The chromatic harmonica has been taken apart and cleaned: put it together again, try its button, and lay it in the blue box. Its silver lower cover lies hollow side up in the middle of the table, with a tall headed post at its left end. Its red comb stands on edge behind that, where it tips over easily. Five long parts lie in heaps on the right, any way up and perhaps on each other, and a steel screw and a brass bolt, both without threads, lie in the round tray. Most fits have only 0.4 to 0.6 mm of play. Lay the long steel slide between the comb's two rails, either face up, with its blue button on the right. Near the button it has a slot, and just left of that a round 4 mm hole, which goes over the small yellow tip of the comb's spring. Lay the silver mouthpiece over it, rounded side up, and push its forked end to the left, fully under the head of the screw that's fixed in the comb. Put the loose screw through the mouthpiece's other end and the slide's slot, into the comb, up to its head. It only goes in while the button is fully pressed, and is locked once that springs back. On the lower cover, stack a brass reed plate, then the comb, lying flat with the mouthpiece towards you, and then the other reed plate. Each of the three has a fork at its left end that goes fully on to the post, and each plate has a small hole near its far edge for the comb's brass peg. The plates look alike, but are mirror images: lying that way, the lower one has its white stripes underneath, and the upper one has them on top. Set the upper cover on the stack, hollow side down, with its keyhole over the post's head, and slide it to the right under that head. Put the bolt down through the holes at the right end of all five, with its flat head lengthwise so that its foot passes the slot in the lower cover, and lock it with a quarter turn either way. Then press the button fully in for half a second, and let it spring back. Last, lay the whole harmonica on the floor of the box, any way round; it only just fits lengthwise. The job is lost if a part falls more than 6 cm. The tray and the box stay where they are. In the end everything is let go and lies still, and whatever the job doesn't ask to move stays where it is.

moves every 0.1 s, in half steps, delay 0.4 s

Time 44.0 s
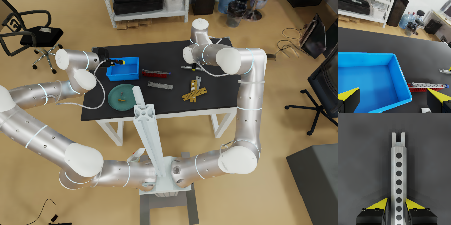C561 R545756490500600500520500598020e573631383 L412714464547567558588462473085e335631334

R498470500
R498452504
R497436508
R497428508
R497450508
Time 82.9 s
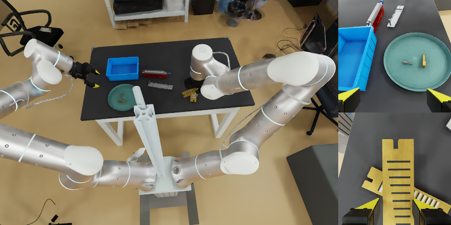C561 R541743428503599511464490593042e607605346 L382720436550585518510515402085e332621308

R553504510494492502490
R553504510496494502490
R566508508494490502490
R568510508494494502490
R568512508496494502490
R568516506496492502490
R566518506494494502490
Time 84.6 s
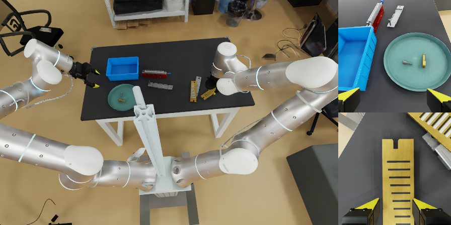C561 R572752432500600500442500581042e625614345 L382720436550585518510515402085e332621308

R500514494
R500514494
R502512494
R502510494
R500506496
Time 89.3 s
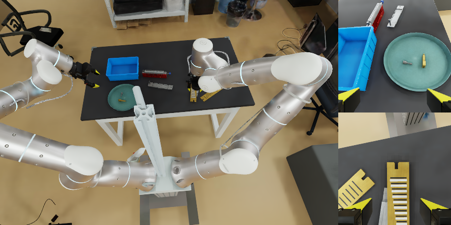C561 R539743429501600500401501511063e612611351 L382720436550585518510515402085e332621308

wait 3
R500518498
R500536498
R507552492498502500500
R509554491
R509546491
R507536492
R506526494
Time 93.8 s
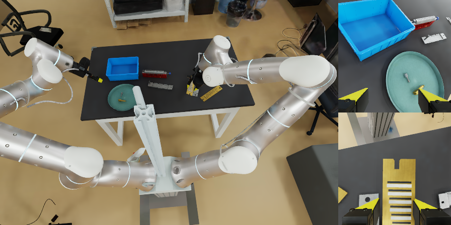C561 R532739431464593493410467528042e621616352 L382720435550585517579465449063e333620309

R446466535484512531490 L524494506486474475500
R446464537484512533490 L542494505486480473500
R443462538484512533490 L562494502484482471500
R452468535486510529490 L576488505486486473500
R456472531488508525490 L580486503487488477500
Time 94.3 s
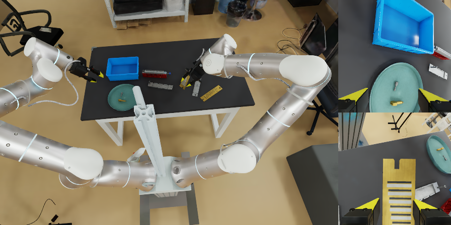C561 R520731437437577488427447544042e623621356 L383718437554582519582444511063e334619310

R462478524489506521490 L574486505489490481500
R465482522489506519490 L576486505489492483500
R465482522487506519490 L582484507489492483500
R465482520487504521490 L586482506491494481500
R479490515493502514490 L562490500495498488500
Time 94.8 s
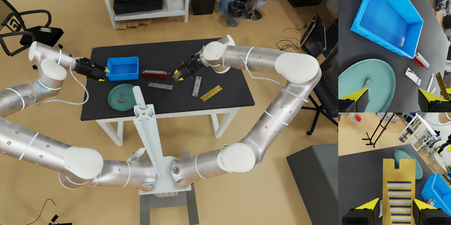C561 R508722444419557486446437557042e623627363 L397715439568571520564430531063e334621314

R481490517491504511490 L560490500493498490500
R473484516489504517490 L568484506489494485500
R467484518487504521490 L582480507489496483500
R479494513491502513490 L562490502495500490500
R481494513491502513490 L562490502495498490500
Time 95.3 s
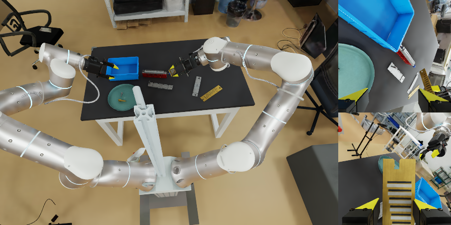C561 R500717448411542484458436565042e622632368 L412711441576562520551425542063e335622318

R475486512489502517490 L568484506491494485500
R473488516487502519490 L584482503489496483500
R483496511491502513490 L562488498493500490500
R485496511491502513490 L562490498493500490500
R481490509487500517490 L570484507489496485500
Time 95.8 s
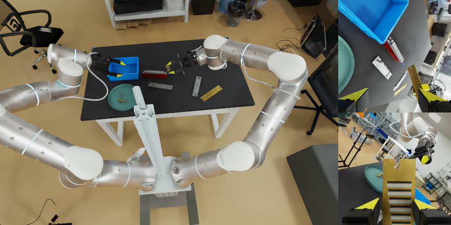C561 R494713451405527483469437571042e621637372 L425707443581555521539423550063e336623324

R477490513485502521490 L586482506487498483500
R485498511491502513490 L564488500493502490500
R490500507491500513490 L562490500491500489500
R488494507487500519490 L568488506487496483500
R485498509485500521490 L586484504487498481500
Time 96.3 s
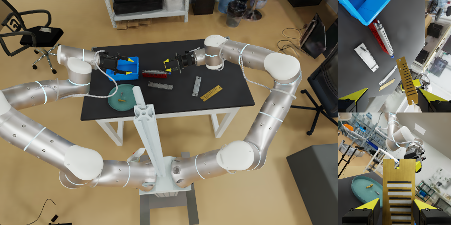C561 R489709454402512483479441578042e621644377 L440703445586546521527424559063e338625330

R490504507482500523490 L590486502483498479500
R492500505482500525490 L584488503481498477500
R496504506487500519490 L570492503483500481500
R498508504466496506490 L558496500483500481500
R498502502448492495490e502510504 L548496505483498479500
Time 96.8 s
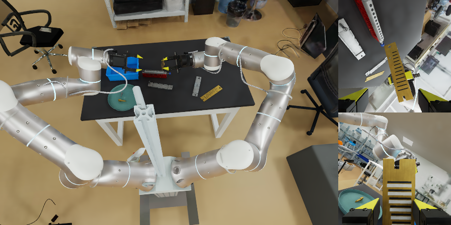C561 R486707456402494482488447584042e621651381 L455700448591536520514427567063e340629338

R500502500454492493490 L540498505485498481500
R498502500478496497490 L524500502493500490500
R498504500480496497490 L520502503496500496500
R500504500474496496490 L518504505
R500504500478496497490 L520502503
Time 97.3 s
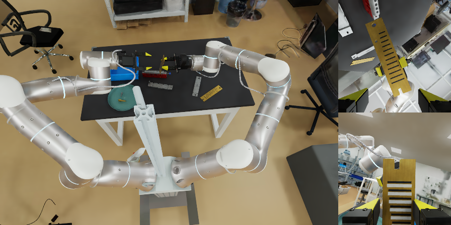C561 R485706456403483483488473596042e622658383 L469697449596522518500437578063e343635347

R500504498482496497490 L518500501
R500502500484498497490 L518498501500500498500
R500502500484498497490 L516498503
R500502500484498497490 L516500501498502498500
R500504498484498497490 L514502503
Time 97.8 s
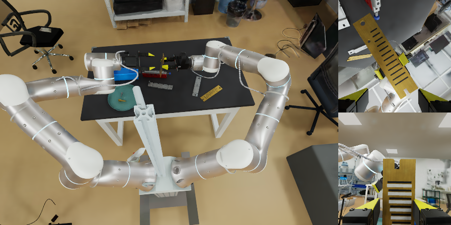C561 R485707456403482483484494598042e621658383 L474698449596520517498440580063e343638351

R500504498490498499490 L510500503
R500504498464492494490 L506500500
R500504498433488488490
R500504500425486485490
R500502500427486487490
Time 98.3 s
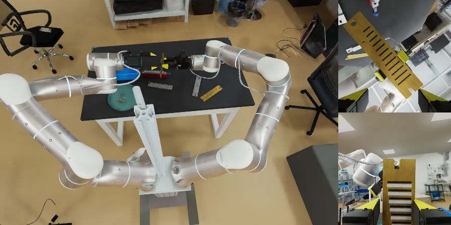C561 R485706457403482483482508598042e621657383 L476698450597519517497441580063e344639352

R500504502427488487490
R502504502425488485490
R502504500427486485490
R502502500427486487490
R502504502427488487490
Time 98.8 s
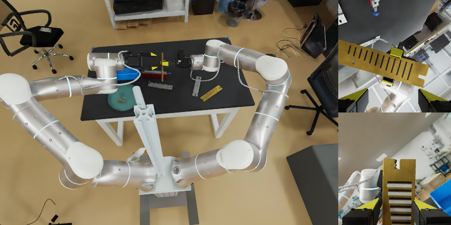C561 R485706456403482483475565572042e619654384 L477698450597519517498441580063e345639353

R502506502427488485490
R500504502425486487490
R500502502427486487490
R500506502427486485490
R498508500425486485490
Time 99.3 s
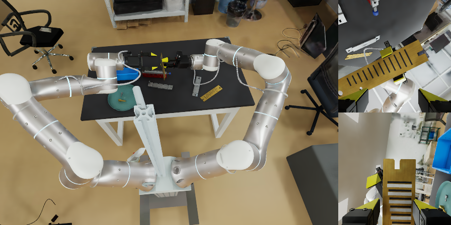C561 R485706456403482483481598507042e616652384 L477698450597519517498441580063e345639353

R498506500425488487490
R498508500427488487490e496502504
R498510498458492491490
R498508496490498497490
R498506498
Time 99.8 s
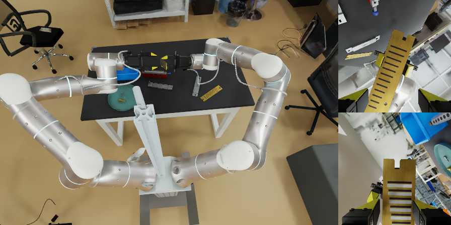C561 R485706457403482483496579438042e614650384 L477698450597519517498441580063e345639353

R498504498
R498504498
R498504498
R498504498
R498504498
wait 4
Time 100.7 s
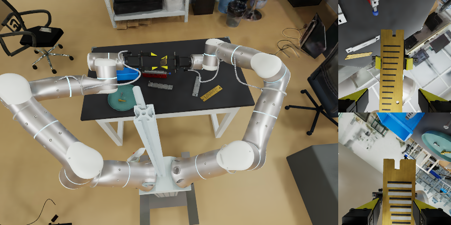C561 R485706457403483483503561421042e613650385 L477698450597519517498441580063e345639353

L516504503
L532506506500500498500
L530504502
L528504500
L524506504
L526504502498500498500
L522502499
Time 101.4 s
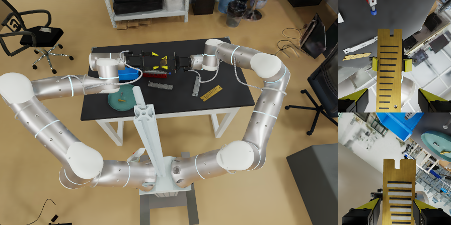C561 R485707457403483483503561421042e613650385 L480699451597518517497441580063e346640355

L516502499
L514502501
L514502501
L514502501
L508502501
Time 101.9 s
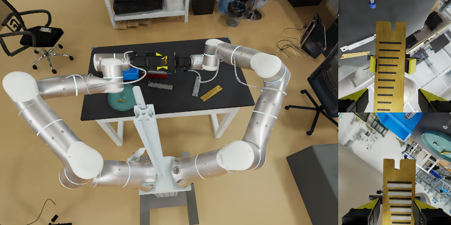C561 R485707457403483483503561421042e613650385 L485700451597517517496441581063e348643358

L508502501
L510502503
L508500501500500500460
L504500498500500500460
L500500498500500500460
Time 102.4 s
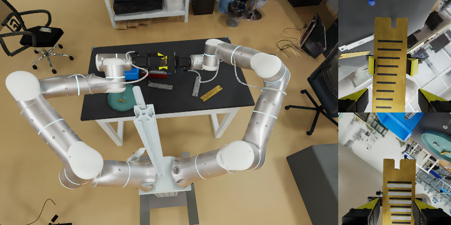C561 R485707457403483483503561421042e613650385 L487700452597517517496441581063e350644360

L500500500500500500460
L500500500500500500460
L500500498500500500460
hold
hold
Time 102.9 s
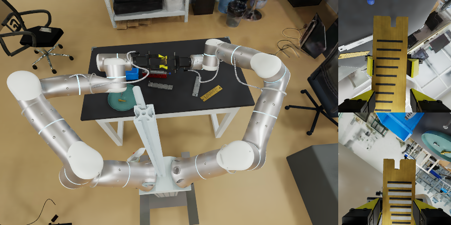C561 R485707457403483483503561421042e613650385 L488701452597517517496441581042e350644361

hold
hold
R500500500500500500520
R500500500500500500520
R500500500500500500517
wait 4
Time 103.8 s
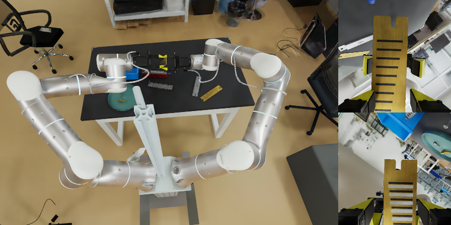C561 R485707457403483483503561421059e613650385 L489701452597517517496441581042e350644361

R524506504
R546510507
R569514517 L482488499497500510490
R581514523 L466478496493500520490
R569512521503506488500 L464474496494498532490
R555512516506508474500 L472478496494496538490
R544500501506508466500 L487492489493498540490
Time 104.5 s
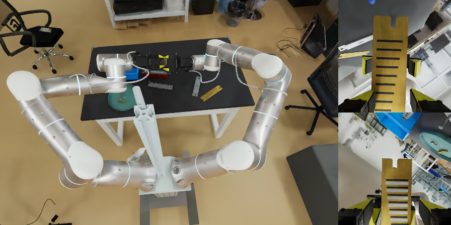C561 R489708456403482482504561421060e615650384 L488701451597518517497443582042e351642360

R539496491506508464500 L493502488493498540490
R545498481506508464500 L493518488493498540490
R550504477506508462500 L495528488493498542490
R554504473506508462500 L501542486491496542490
R552502469506506464500 L505548484491496542490
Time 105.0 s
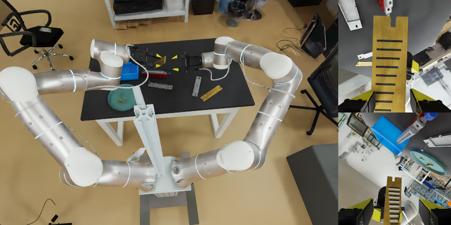C561 R504712459401501487511561422060e620643377 L483698448588545515509453588042e359626351

R552504467506506464500 L507556482493496540490
R552508467506508462500 L509562483493496540490
R550506465506508462500 L511570481491498542490
R545506461504506464500 L511574483493498542490
R526502472503502480500 L508546495498498526490
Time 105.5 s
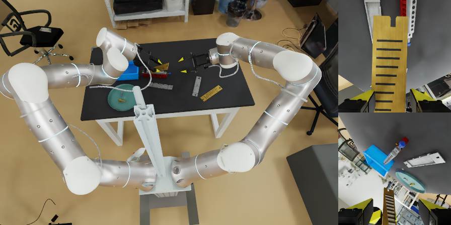C561 R517715455406535495526559423060e623628363 L482707444568573511519468593042e376614346

R524504475503502480500 L509550493496498526490
R535510482504508470500 L503564490494496532490
R521502481503504478500 L506550494496500526490
R514502477503502478500 L509552493496498526490
R527508484504506470500 L504564496496494532490
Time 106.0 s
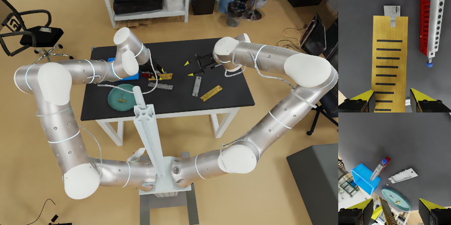C561 R527717449420560502537553423060e625618351 L484722440544589507523481596042e397609345

R515502483503502478500 L504552496498498526490
R507504484503502480500 L506552496498500526490
R512504495504506476500 L500552500496496528490
R507502490504504476500 L502550502498498528490
R503502492503502488500 L504542502499500520490
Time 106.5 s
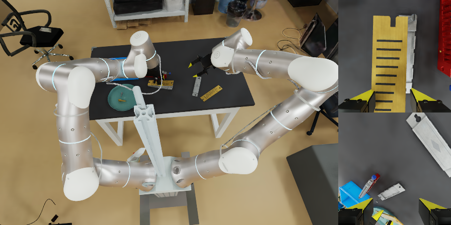C561 R533719446436577509544546423060e624613345 L484736438523597503521492597042e415611345

R502504494 L502534504501500514490
R504504498 L498528504501500510490
L496522502499500508490
L498518502
L498514506
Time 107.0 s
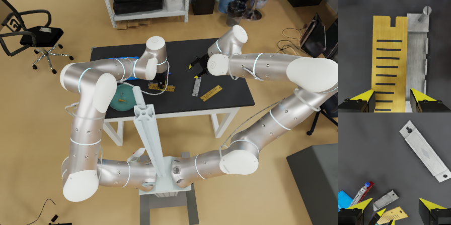C561 R535719445449585512548540422060e620610343 L485747437504600500520499598042e430616346

L496512504
L496512504
L498514502
L498514502
L498510500
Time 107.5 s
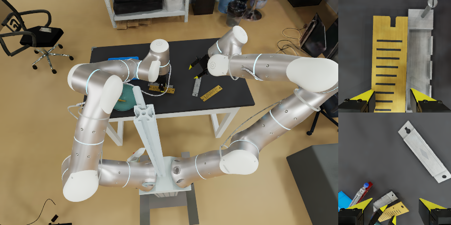C561 R535720445449585512548540422060e620610343 L485751437500600500520500598042e434618347

L498506500
hold
hold
hold
L502502524
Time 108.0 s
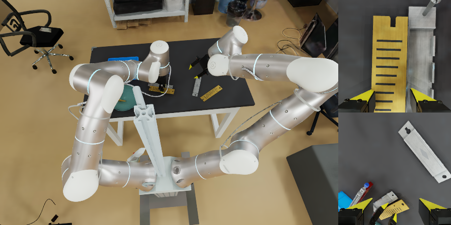C561 R535719445449585513548540422060e621610342 L485753437500600500520500598042e435620348

L507502545502500500490
L507500545
L502502526
L499506514
L499506522
L498506530
L496502526
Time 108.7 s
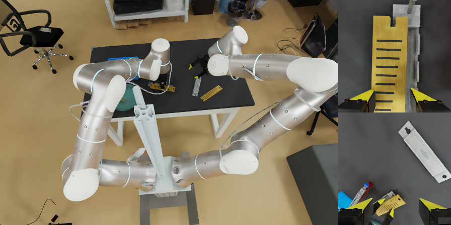C561 R535719445449585513548540422060e621610342 L486754443500600501520499598042e435623351

L493500516
L489498509
L483498509
L481498509
L486498507
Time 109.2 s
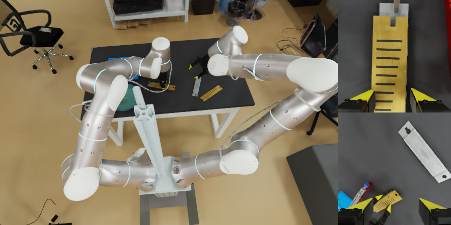C561 R535719445449585513548540422060e621610342 L487755447500600501520499598042e436625354

L486498505
L486498503
L488498503
L488498505
L488498505
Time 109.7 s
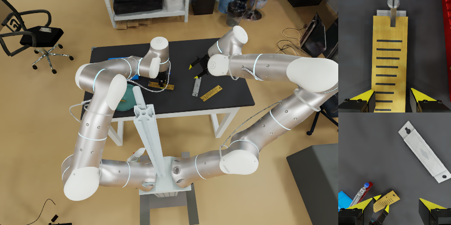C561 R535719445449585513548540422060e621610342 L484755448500600501520499598042e435625354

L488498505
L490500503
L492500503
L494502502
L494500504
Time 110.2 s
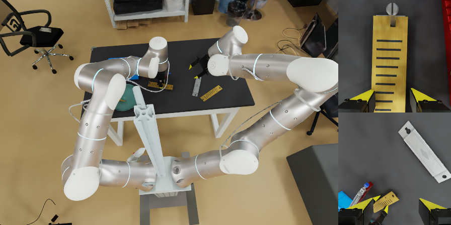C561 R535719445449585513548540422060e621610342 L483755448500600501520499598042e434625354

L494500502
L496500502
L496500502
L496500502
hold
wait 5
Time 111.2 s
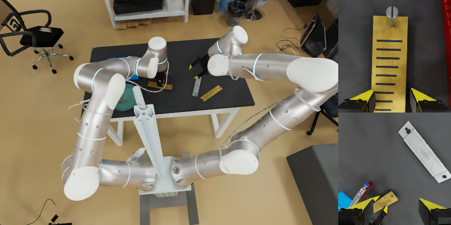C561 R535719445449585513548540422060e621610342 L482756448500600501520499598042e434625355

L500500502500498500490
hold
hold
L502500500500500500519
L502500500500500500519
L502500500500500500517
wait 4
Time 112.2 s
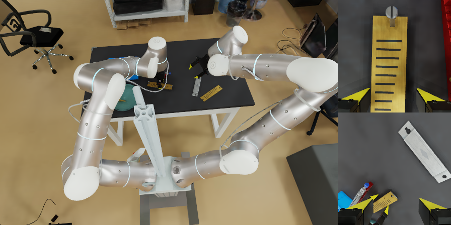C561 R535719445449585513548540422060e621610342 L481755449500600501519499598058e434625354

L500470500
L502438500
L502428506498488500500
L499434508494476500500
L486454505490470499471
L476464504488468501471
L464470502486466503483
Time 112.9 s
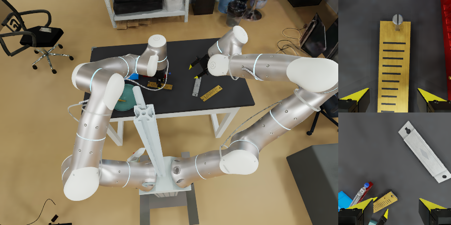C561 R535719445449585513548540422060e621610342 L481751447500600499517501599059e433623353

L458472503488466503500
L446478500488466505500
L440482498486466505500
L434486496486466507500
L428488495485464509500
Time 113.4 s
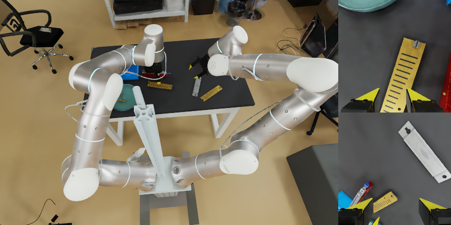C561 R535719445449585513548540422060e621610342 L477741446500599487488513598032e432621351

L422490495485466509500
L420492495485466509500
L418494493485466511500
L416496493485468511500
L446498498491480507500
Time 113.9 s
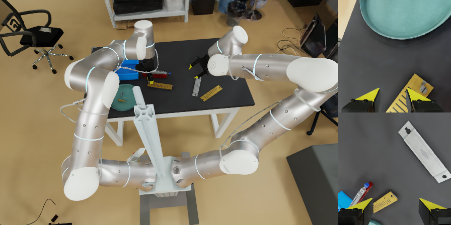C561 R535719445449585513548540422060e621610342 L465738443500597474460524589032e429621352

L444500498491480507500
L439500490487474511500
L448502497490480507500
L442504498489480509500
L434506492487472513500
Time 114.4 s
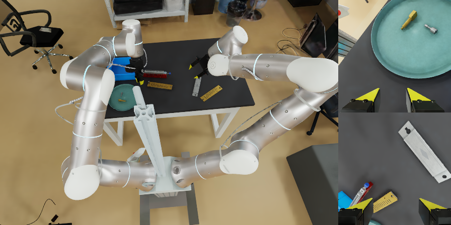C561 R535719445449585513548540422060e621610342 L446737440501592462435530570032e424621355

L450506497491482509500
L448508495491482509500
L442508492487474515500
L430512491485470519500
L432514494485472519500
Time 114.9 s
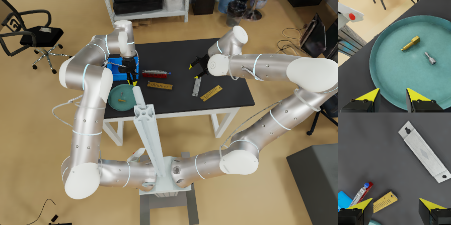C561 R535719445449585513548540422060e621610342 L434737438501588452420530552032e421624358

L458510497489484511500
L466512500491486511500
L470510498491482513500
L468510498489482513500
L470512498489484513500
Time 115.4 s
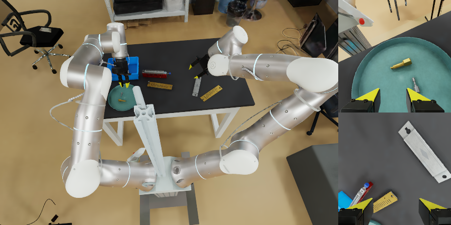C561 R535719445449585513548540422060e621610342 L421739435502582442407523530032e419628363

L476512500491486513500e519530517
L482510499493488512500e527528514
L480510499493490514500
L484508499495494510500
L488510501493492510500
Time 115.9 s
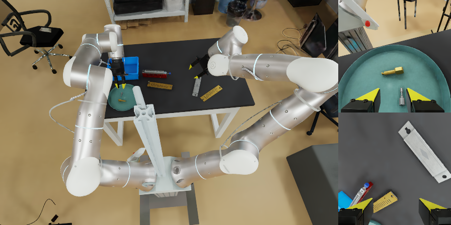C561 R535719445449585513548540422060e621610342 L415740434502577436402515515032e417633367

L490510499491486513500e523536518
L490514501491484515500e529544520
L484514499493490516500
L490510499495498508500
L496504500
